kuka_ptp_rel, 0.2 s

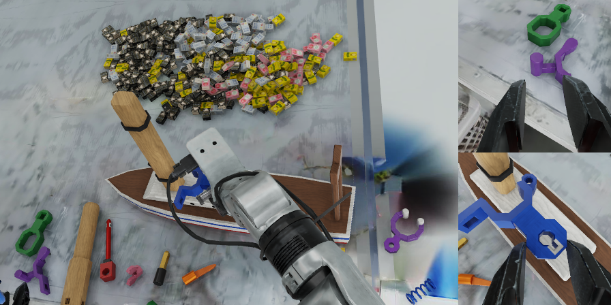R joints -40 -17 35 9 33 51 1, 338 -7 111, 50 45 -74, 65 -76 -2, 30. L joints 22 20 10 19 -31 -14 -1, 172 341 38, 79 37 -49, 44 -90 2, 27. Camera 0 -198 717, 53 25 -81, 14 -97 -21

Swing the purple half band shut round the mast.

R: PTP_REL {A1 -1.14, A2 0.86, A3 0.34, A4 2.67, A5 -0.57, A6 -1.21, A7 0.63}
R: GRIP(0.0)
L: PTP_REL {A1 -0.45, A2 -0.19, A3 0.09, A4 0.60, A5 0.06, A6 -0.43, A7 0.00}
L: GRIP(28.1)
